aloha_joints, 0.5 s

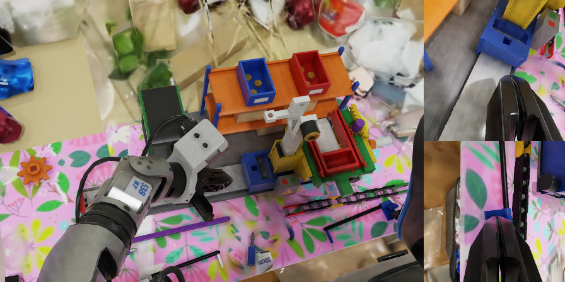R joints -38 -75 112 11 -5 -25 -40, 143 -219 20, 50 51 -70, 80 2 59, 0. L joints -46 49 -59 15 -46 15 -40, 256 33 48, 5 -80 -59, -92 -26 28, 0. Camera 20 194 715, 40 -21 -89, -28 -95 10
[-0.810, 0.858, -1.036, 0.266, -0.801, 0.267, -0.696, 0.00, -0.663, -1.311, 1.949, 0.184, -0.079, -0.435, -0.692, 0.00]

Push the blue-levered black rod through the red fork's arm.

[-0.810, 0.858, -1.036, 0.266, -0.801, 0.267, -0.696, 0.00, -0.677, -1.349, 1.955, 0.172, -0.087, -0.466, -0.671, 0.20]
